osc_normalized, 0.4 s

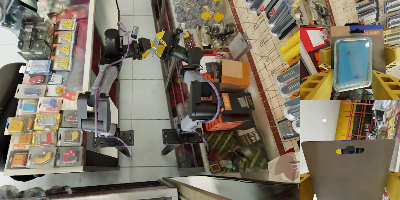R 370 -49 316, 42 89 17, 17 11 -98, 93. L 347 -27 304, 21 -97 -10, -24 -15 96, 53. Camera -156 24 994, 35 -4 -94, -5 -100 3

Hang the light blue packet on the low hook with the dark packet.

[0.004, 0.002, -0.003, -0.004, 0.004, -0.005, -1.00, 0.003, -0.002, -0.001, -0.001, 0.002, 0.004, 0.10]
